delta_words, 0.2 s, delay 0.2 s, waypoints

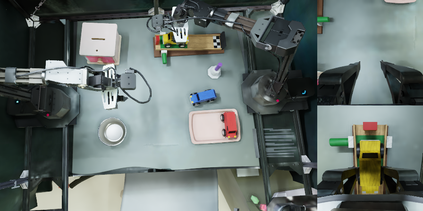R 76 933 473, -13 99 -1, -7 0 100, 36. L -127 836 201, 43 90 2, 6 -1 -100, 37. Camera 1029, 0 98 18, 100 0 0

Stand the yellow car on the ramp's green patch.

R right 0 tipaway 0 open 16 L away 1 tipaway 0 open 1
